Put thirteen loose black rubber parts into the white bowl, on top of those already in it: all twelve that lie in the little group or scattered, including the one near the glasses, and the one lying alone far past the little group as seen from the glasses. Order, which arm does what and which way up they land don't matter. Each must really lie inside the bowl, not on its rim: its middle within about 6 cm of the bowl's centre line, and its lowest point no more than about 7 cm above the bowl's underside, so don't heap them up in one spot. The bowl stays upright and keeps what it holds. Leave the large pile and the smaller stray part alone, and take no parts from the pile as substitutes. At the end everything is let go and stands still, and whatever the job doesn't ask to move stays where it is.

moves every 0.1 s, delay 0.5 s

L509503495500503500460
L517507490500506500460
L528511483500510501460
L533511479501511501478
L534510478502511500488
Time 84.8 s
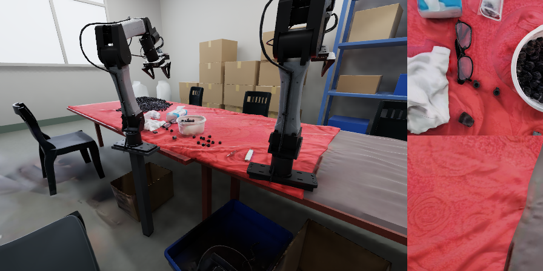C520 R599507436522588543591498458098 L442510506521589540590498457098

L533510479502510500500
L533511480501509500500
L534511481501509500500
L533511481501509500500
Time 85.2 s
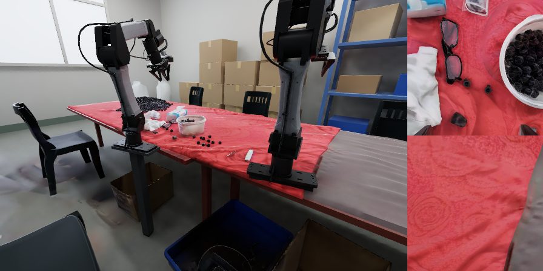C520 R599507436522588543591498458098 L450514502524590536585499447039

L533511481502509499500
L531510483502509499500
L522506488502505499500
L518504492502504499500
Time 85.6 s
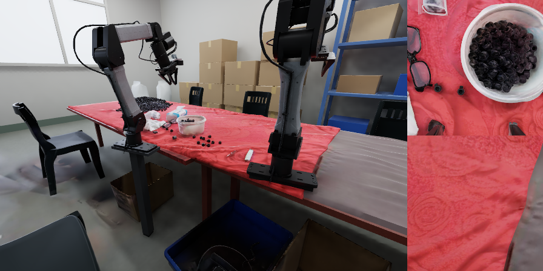C520 R599507436522588543591498458098 L463518494529591531575499434038

L516504493501503499500
L515507492500504500500
L514507493500503501500
L511508494500502501500
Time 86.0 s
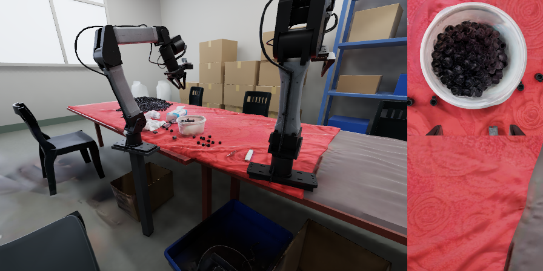C520 R599507436522588543591498458098 L473522487532591528566500425038

L509507495500502501500
L507506496
L507505497500501501500
L508506497499501501500
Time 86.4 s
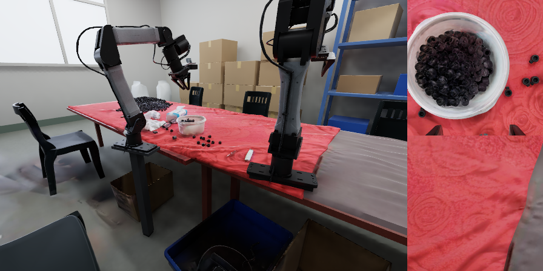C520 R599507436522588543591498458098 L478523485535590527562500421038

L507506497499502501500
L505505497
L502504498
L501503498
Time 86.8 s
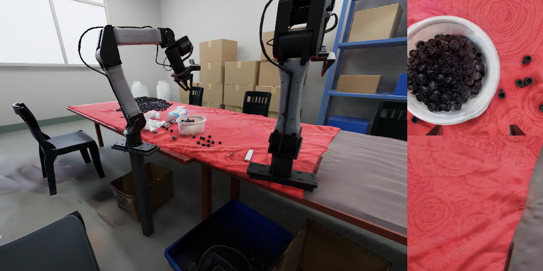C520 R599507436522588543591498458098 L481524483535590526559500419038

L500503499
L500503499
L500503499
L500503499
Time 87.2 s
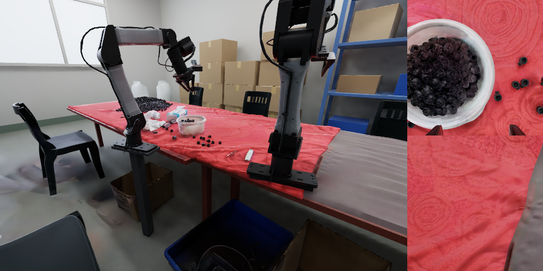C520 R599507436522588543591498458098 L483525482536590525558500418038

L500502499
hold
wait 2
L502508493500502502500
L504516487499504503500
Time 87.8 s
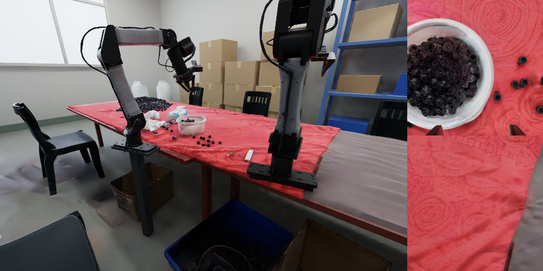C520 R599507436522588543591498458098 L483526482535590525557500418038

L507525479498507505500
L509528476498508505500
L511528476499509504500
L511529476499509504500
L511529476499509505500
L512529476499509505500
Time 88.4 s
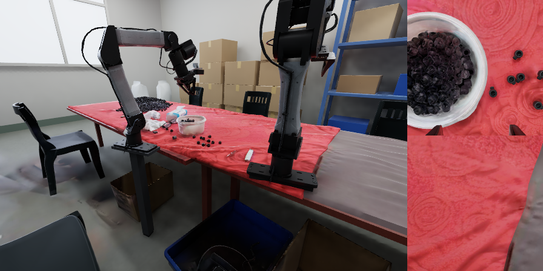C520 R599507436522588543591498458098 L484531478532592521554501416038

L513530476499509505500
L512530476499508504500
L512530476499508504500
L512530476499509504500
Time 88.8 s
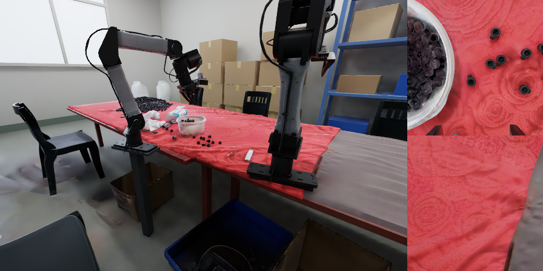C520 R599507436522588543591498458098 L488542468528595515543501410038

L512530477499509505500
L512529478499508505500
L509520485499505503500
L507517489499504502500
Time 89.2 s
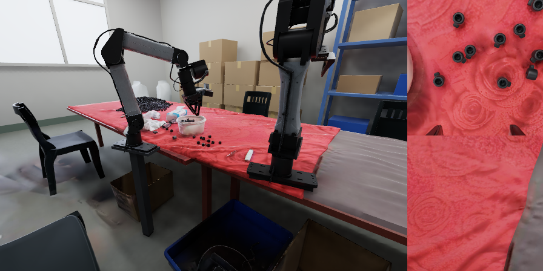C520 R599507436522588543591498458098 L491553458523597509532501405038

L505514491499504501500
L504516490499504502500
L503515490499504503500
L503512492498504503500
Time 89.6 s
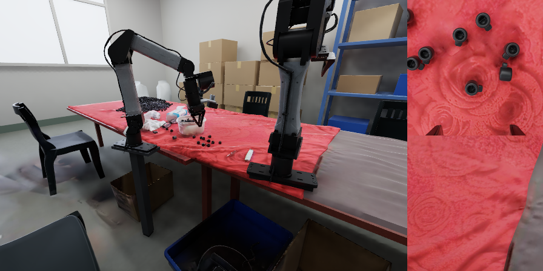C520 R599507436522588543591498458098 L494563450517598505522501402037

L502509494498503502500
L501508495499503502500
L501507494499503502500
L500509493498504502500
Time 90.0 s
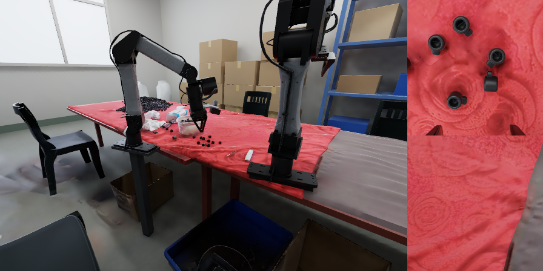C520 R599507436522588543591498458098 L496568447516599504518502402037

L499509494498503503500
L498506495498503502500
L498503496499502502500
L498501497
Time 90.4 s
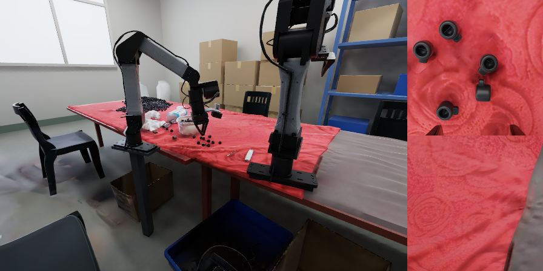C520 R599507436522588543591498458098 L498570446515599504516502401037

L497501497
L497501498
L497501498
L497501498
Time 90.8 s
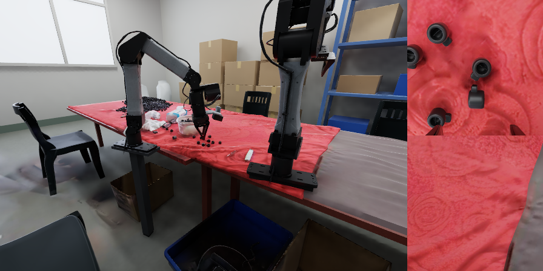C520 R599507436522588543591498458098 L498572445514599504515501401037

L497501498
L498500499
hold
hold
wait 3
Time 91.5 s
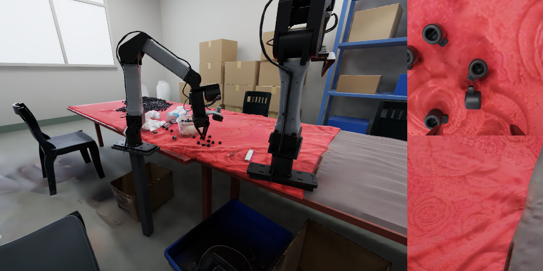C520 R599507436522588543591498458098 L498572444514599503514501401037

hold
hold
L500504502
L499508503
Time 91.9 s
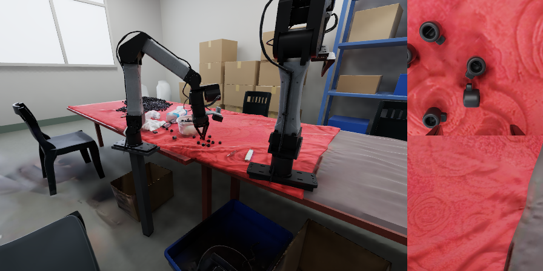C520 R599507436522588543591498458098 L497573444513599503513501401037

L498516504
L497521504
L499521504
L502517505
L504511504500499497500
L505509504500499497500
L504509503
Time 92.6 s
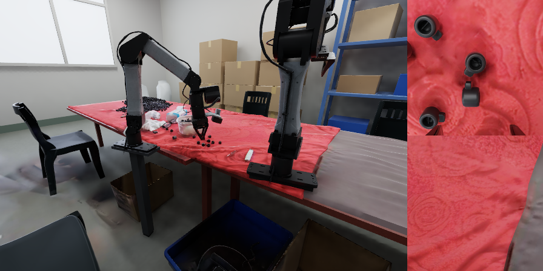C520 R599507436522588543591498458098 L496576444511599502512501401037

L503510503
L502511503
L503511503
L502508503500499499488
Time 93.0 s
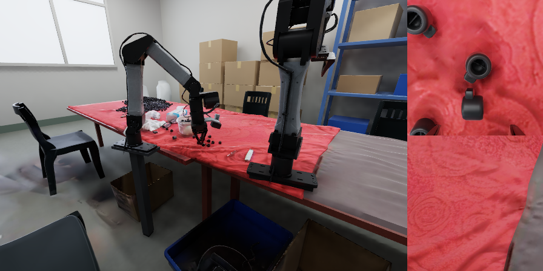C520 R599507436522588543591498458098 L496580445511599502512501401037

L502505503500499499488
L501502503500499499494
L501502503
L500502502
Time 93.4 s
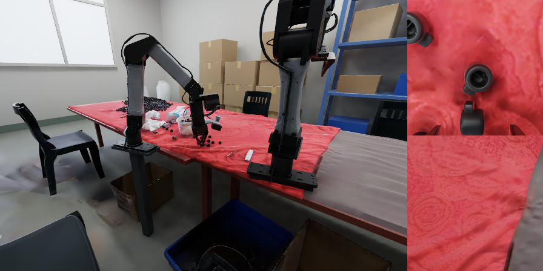C520 R599507436522588543591498458098 L496583445512599502512501401037

L500502502
L500502502500499499474
L500502501500499499474
L499502502500499500490
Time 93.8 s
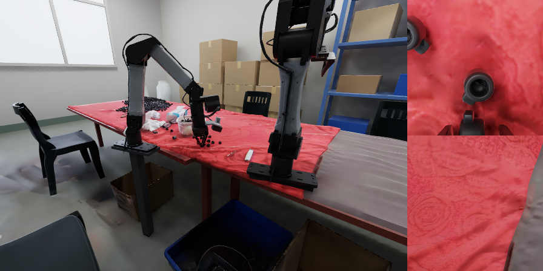C520 R599507436522588543591498458098 L497584445512599502512501401026

L499502502501499500490
L499502502501499500490
L499502502
L499502502
L499502502
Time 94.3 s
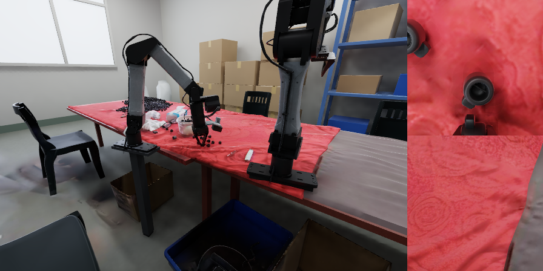C520 R599507436522588543591498458098 L497584445513599501513499401011

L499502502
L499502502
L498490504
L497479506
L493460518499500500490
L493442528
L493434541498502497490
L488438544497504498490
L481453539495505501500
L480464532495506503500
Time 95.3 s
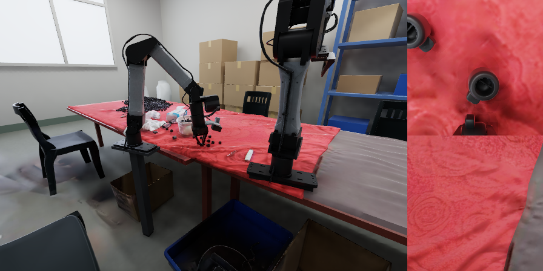C520 R599507436522588543591498458098 L495583447510599501514499401011

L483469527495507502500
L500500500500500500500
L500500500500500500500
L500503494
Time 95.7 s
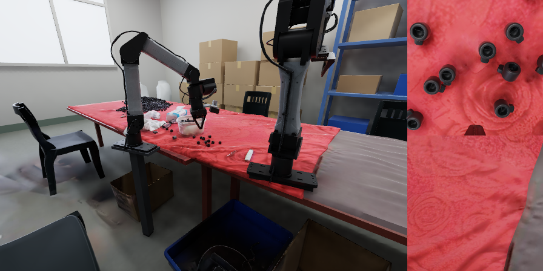C520 R599507436522588543591498458098 L494565464515599501519498402000

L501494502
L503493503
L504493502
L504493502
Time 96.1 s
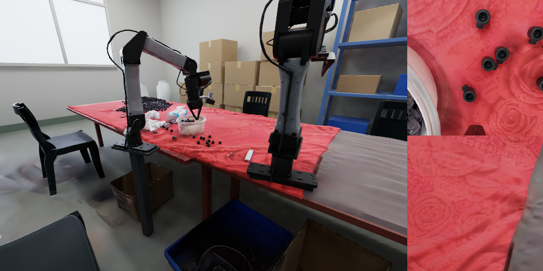C520 R599507436522588543591498458098 L491562469513599498517496402000

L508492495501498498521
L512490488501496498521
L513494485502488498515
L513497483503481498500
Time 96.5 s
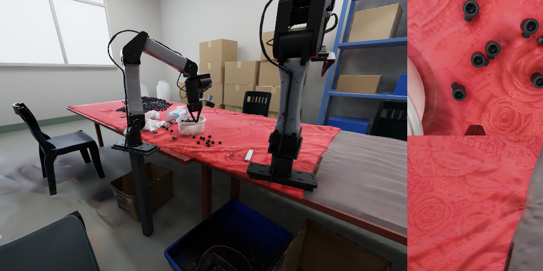C520 R599507436522588543591498458098 L490562470512599498518496402000

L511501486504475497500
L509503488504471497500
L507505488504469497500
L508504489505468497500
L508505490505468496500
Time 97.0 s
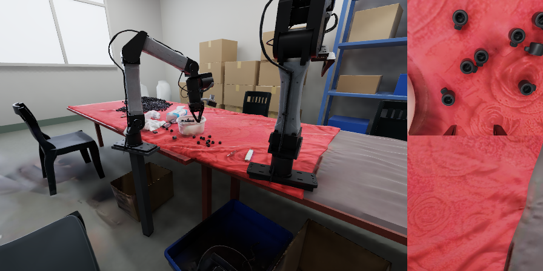C520 R599507436522588543591498458098 L493561465513599499524496403020

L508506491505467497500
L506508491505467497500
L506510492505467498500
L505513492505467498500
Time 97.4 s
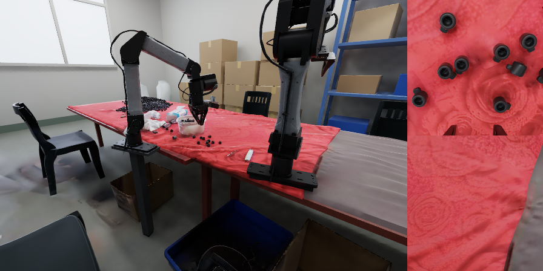C520 R599507436522588543591498458098 L496563461513599505547498412020

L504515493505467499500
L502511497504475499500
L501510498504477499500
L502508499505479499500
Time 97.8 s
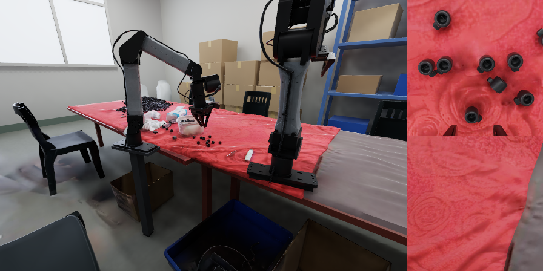C520 R599507436522588543591498458098 L499565456515598512570498428020

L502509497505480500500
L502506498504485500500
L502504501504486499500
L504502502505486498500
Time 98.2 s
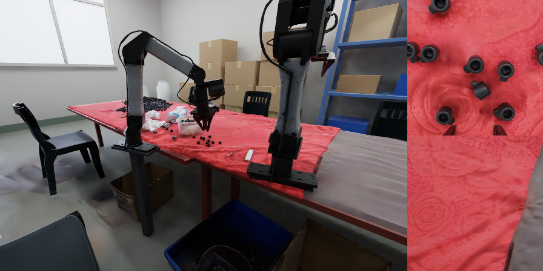C520 R599507436522588543591498458098 L501568454512598517585499448020

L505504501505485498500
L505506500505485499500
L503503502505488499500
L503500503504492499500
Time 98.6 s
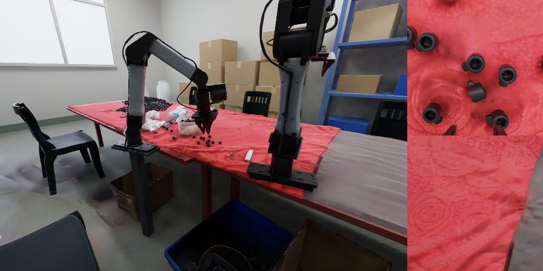C520 R599507436522588543591498458098 L501571452509598520592500462020

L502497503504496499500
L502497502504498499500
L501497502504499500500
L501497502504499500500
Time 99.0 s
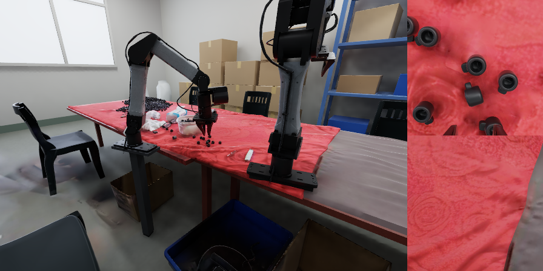C520 R599507436522588543591498458098 L502574451506597522596500474020

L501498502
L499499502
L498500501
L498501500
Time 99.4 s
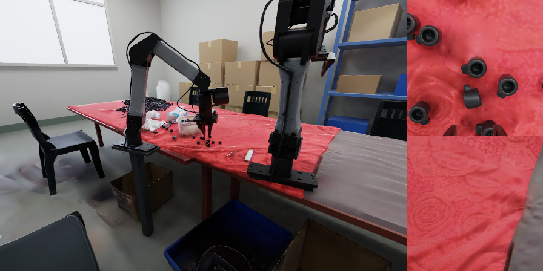C520 R599507436522588543591498458098 L502574452507597524597499477020

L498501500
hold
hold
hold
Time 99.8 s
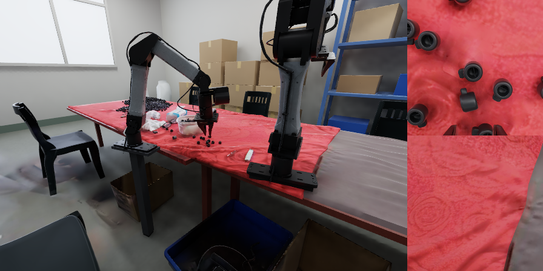C520 R599507436522588543591498458098 L503573452507596526597499477020

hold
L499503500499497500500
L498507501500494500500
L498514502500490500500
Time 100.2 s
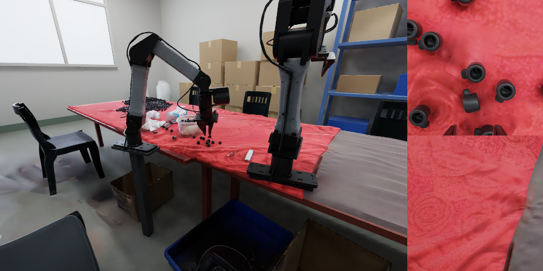C520 R599507436522588543591498458098 L502573452506596527597500477020

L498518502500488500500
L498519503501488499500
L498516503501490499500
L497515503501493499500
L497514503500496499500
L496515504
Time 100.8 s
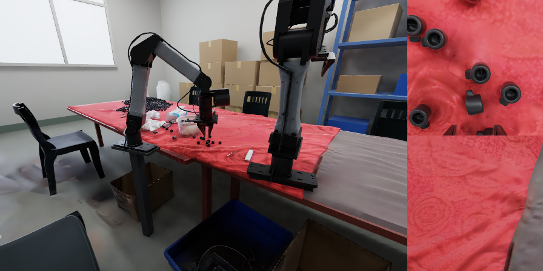C520 R599507436522588543591498458098 L502576452503596527599501484020

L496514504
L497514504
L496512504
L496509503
